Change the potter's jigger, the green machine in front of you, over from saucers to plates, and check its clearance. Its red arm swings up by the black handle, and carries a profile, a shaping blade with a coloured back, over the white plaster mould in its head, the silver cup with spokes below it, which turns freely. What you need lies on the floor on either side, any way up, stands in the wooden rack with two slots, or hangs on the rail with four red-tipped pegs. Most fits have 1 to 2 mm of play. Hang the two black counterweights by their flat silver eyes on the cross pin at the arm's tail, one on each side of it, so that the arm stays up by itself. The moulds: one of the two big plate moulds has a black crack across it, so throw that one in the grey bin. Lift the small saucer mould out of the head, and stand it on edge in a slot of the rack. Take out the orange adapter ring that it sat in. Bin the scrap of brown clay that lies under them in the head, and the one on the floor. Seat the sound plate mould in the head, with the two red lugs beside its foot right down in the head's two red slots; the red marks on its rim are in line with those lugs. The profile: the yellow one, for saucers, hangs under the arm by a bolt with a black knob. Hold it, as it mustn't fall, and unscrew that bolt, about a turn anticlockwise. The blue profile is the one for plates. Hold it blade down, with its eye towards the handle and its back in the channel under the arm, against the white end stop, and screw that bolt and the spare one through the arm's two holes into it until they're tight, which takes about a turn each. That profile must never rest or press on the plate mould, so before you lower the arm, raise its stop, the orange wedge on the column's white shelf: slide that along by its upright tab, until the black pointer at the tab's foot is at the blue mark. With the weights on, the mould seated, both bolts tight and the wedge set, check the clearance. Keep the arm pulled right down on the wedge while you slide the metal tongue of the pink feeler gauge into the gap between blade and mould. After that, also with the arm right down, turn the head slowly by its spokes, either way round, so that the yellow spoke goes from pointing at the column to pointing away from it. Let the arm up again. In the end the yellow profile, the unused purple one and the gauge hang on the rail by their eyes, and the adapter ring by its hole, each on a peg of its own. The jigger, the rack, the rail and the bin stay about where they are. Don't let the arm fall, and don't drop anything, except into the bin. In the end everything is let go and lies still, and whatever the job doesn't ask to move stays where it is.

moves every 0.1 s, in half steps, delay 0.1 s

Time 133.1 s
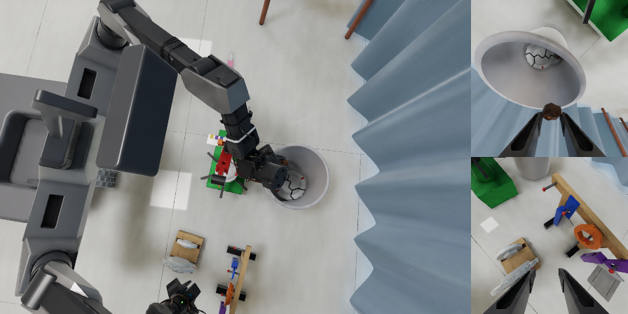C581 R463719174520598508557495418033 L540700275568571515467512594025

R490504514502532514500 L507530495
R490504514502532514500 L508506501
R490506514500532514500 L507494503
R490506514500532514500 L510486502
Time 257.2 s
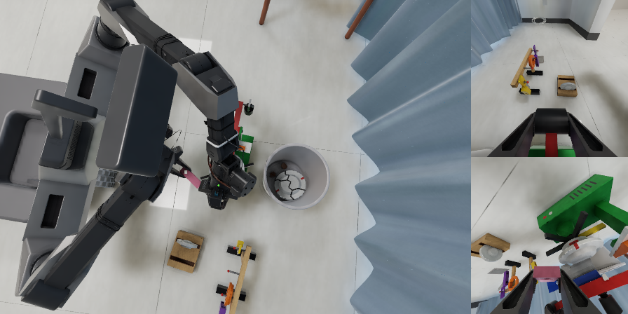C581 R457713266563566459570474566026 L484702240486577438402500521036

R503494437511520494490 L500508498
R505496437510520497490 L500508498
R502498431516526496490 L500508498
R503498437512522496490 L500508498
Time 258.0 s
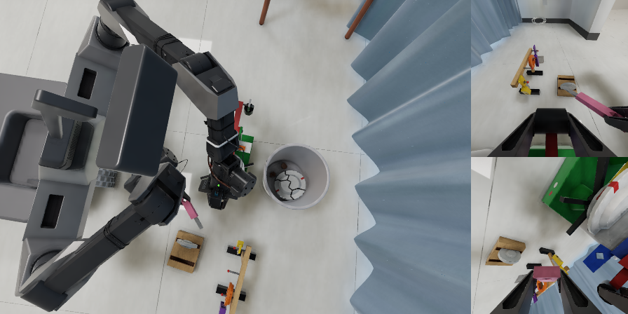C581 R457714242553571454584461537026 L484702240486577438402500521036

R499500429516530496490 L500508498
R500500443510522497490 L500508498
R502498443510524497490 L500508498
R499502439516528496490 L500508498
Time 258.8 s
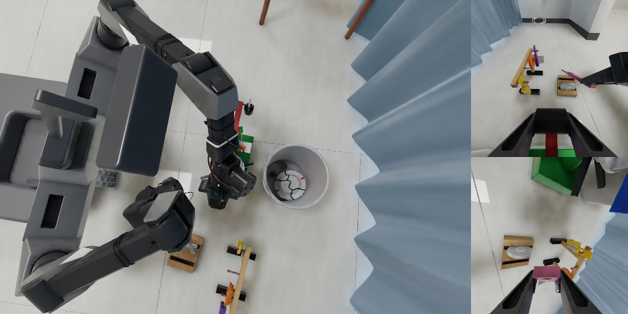C581 R456715222542578453589454502026 L484702240486577438402500521036

R502500471506514497490 L500508498
R503500477505512495490 L500508498
R501500480506512497490 L500508498
R499500480506512497490 L500508498
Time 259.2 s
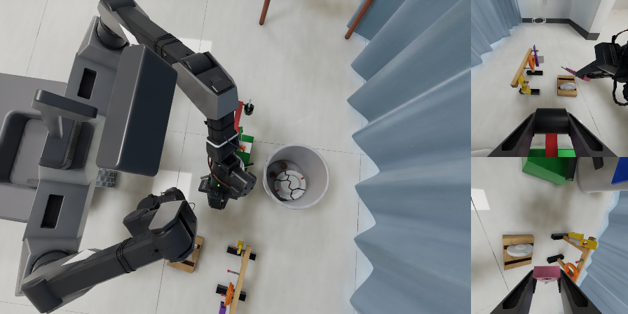C581 R457715216539579453587452491026 L484702240486577438402500521036

R501500482506510497490 L502508498
R501500482506510497490 L500508498
R501500482504512497490 L500508498
R502500484504510497490 L500508498
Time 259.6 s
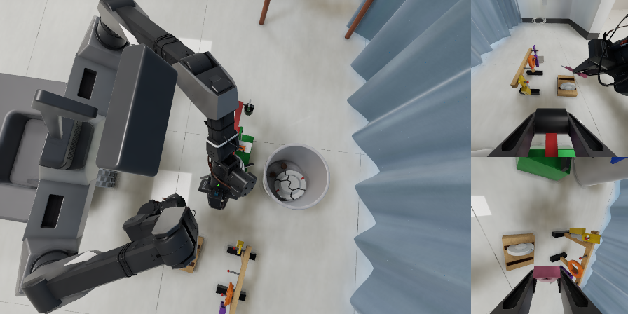C581 R456716213537581454586451483026 L484702240486577438402500521036

R501498492502506498490 L500508498
R499498496 L500508498
L500508498
L500508498
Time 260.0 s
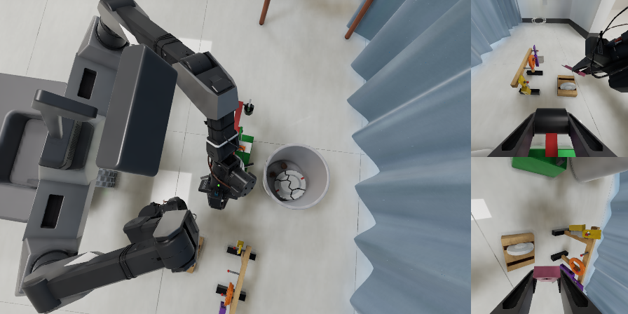C581 R457716212536581454585451480026 L484702240486577438402500521036

L500508498
L500508498
L502508498
L500508498
L500508498
L500508498
L500508498
L500508498
L500508498
R501502482508512497490 L500508498
R505506463517526491490 L500508498
R507508450519534491490 L500508498
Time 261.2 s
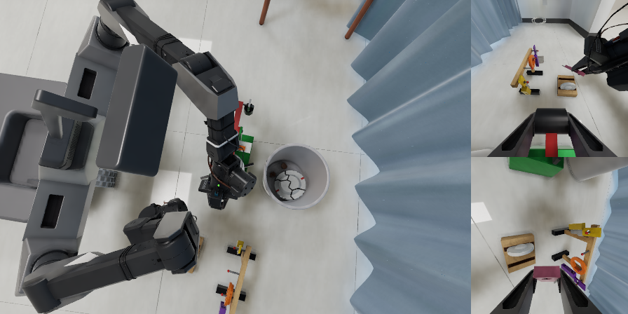C581 R457716210535582456582450473026 L484702240486577438402500521036

R505508451517534491490 L500508498
R507508454517532489490 L500508498
R508508458517532489490 L502508498
R510510460517532489490 L500508498
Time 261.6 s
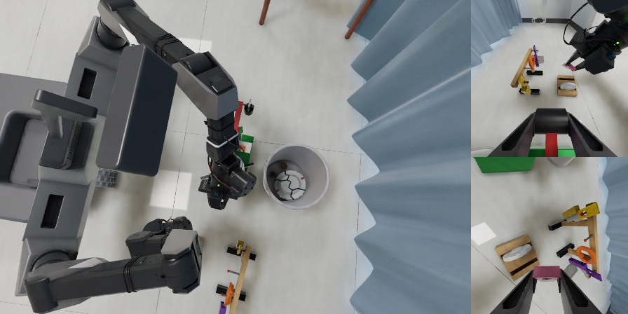C581 R458718202531586460569450448026 L484702240486577438402500521036

R517512465518532487490 L500508498
R517512465518532487490 L500508498
R517512467516532487490 L500508498
R522512468516532487490 L500508498
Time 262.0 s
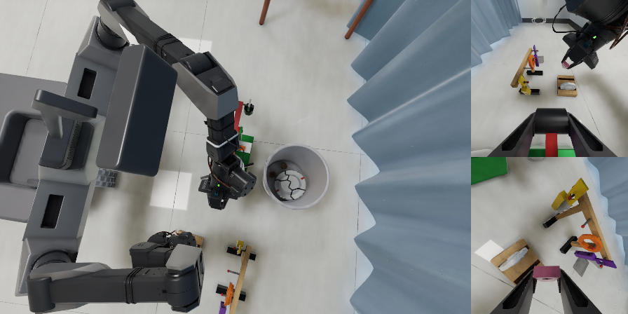C581 R460721196529589465551455427026 L484702240486577438402500521036

R522514472518532487490 L500508498
R522514472518532487490 L500508498
R522516472518530487490 L500508498
R524516474518530487490 L500508498
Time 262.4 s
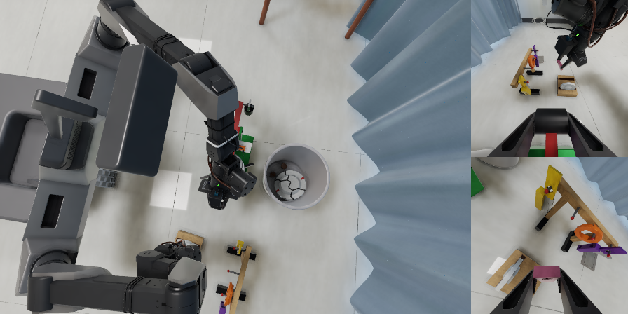C581 R464724191530591472526464411026 L484702240486577438402500521036

R525518476516530487490 L500508498
R527516480518528485490 L500508498
R530516481520528485490 L500508498
R532516481518528485490 L502508498
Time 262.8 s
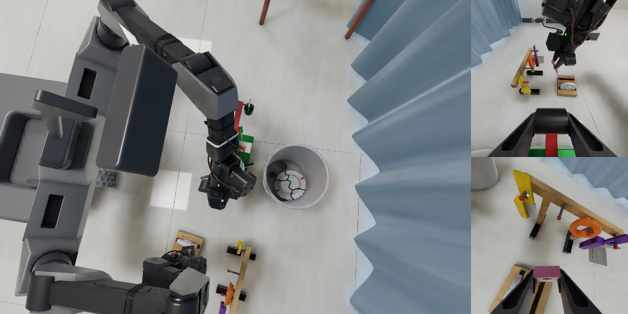C581 R469726188534591477506474404026 L484702240486577438402500521036

R536518484518528485490 L500508498
R541518490520526483490 L500508498
R543514491519522481490 L502508498
R525510494512514488490 L500508498
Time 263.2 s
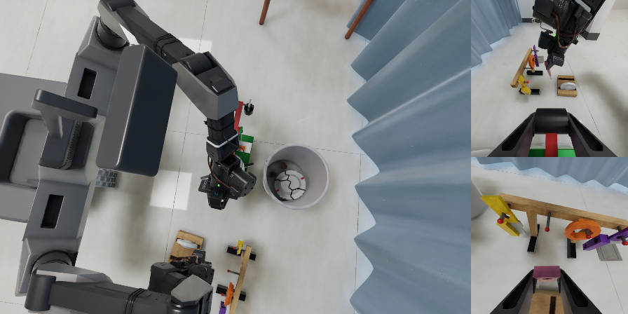C581 R477728186541590483484488402026 L484702240486577438402500521036

R522508497509510491490 L500508498
R525508502510510488490 L500508498
R525508502510508488490 L500508498
R518508499505504495490 L500508498
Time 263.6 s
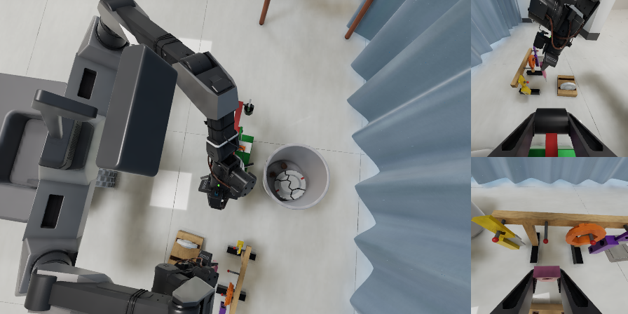C581 R483729186547587486474499403026 L484702240486577438402500521036

R516506496 L500508498
R516504496 L500508498
R516502496 L502508498
R519500495502500498490 L500508498
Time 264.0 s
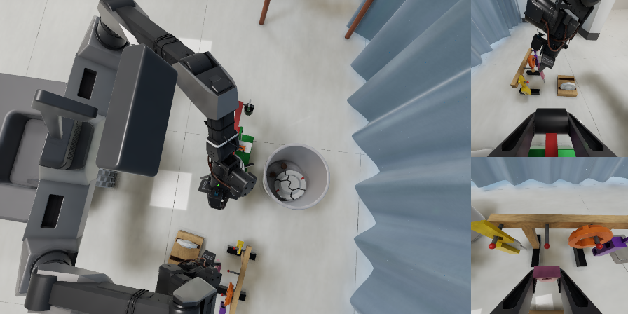C581 R485731186547587486474499403026 L484702240486577438402500521036

R519500495 L500508498
R514498496 L500508498
R508498497 L500508498
L500508498
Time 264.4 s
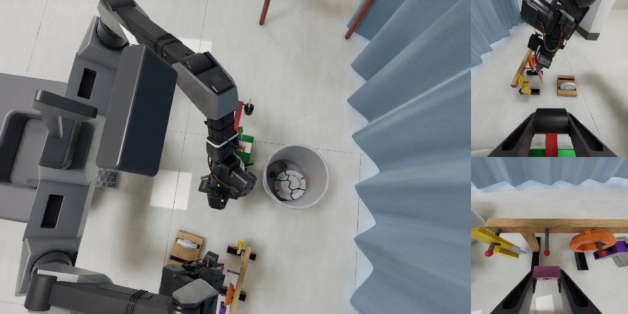C581 R487731185547587487474500404026 L484702240486577438402500521036

L500508498
L500508498
L500508498
L500508498
L500508498
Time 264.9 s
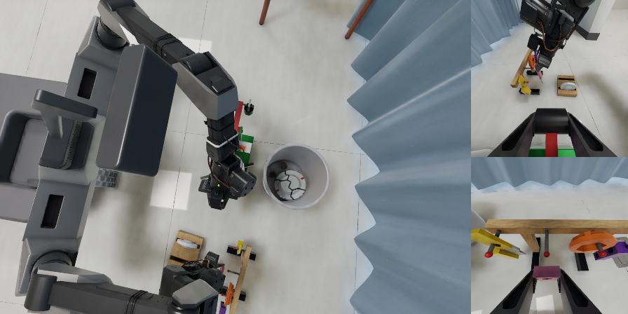C581 R487731185548587487474500404026 L484702240486577438402500521036

L500508498
L502508498
L500508498
L500508498
L502508498
R508502501 L500508498
R516502500 L500508498
R518502497 L500508498
R516500498 L500508498
R514502496 L500508498
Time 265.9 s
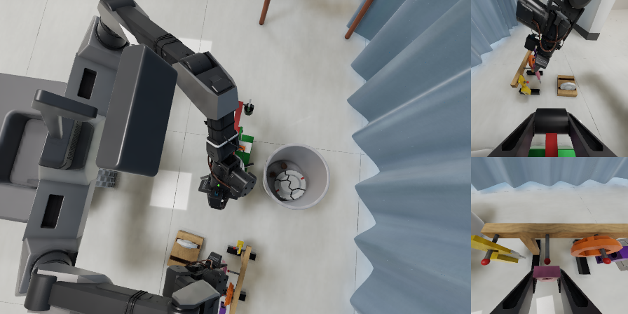C581 R490731184548587487474500404026 L484702240486577438402500521036

R514502496 L500508498
R512500496 L500508498
R512500496 L500508498
R514502496 L502508498
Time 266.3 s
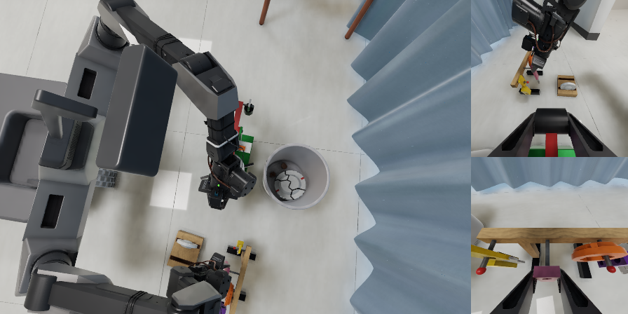C581 R492731184548587487474500404026 L484702240486577438402500521036

R512502496 L500508498
R506500499 L500508498
L500508498
L500508498
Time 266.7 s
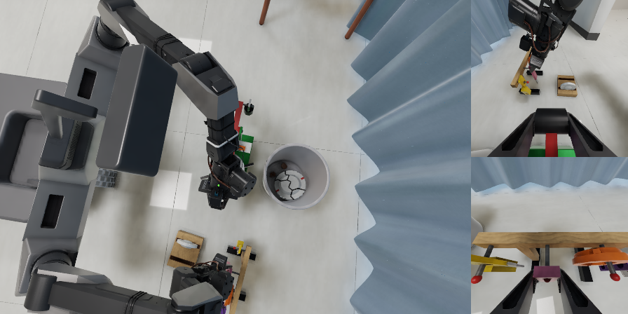C581 R494731183548587487473500404026 L484702240486577438402500521036

L500508498
L502508498
L500508498
L500508498
L500508498
L502508498
L500508498
L500508498
L500508498
L500508498
R506500499 L500508498
R512500496 L500508498
R516498496 L500508498
R510498497 L500508498
